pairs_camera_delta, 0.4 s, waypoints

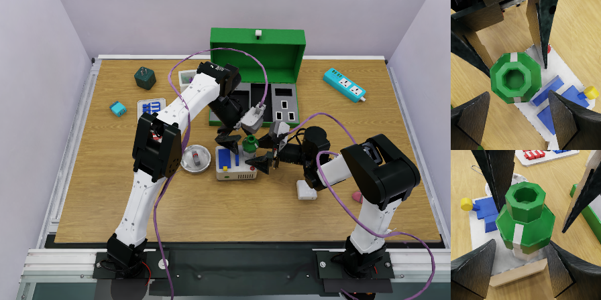R 77 8 990, -96 -17 20, 25 -84 48, 59. L 55 -21 981, 60 71 37, -58 71 -40, 69. Camera 947, 0 -49 -87

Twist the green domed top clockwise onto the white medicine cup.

R: position x=+8 y=-7 z=-4 rotation rx=-0.1 ry=+0.9 rz=+1.3 grip=+10 | L: position x=-3 y=-11 z=-22 rotation rx=-0.7 ry=+0.8 rz=-2.5 grip=+13
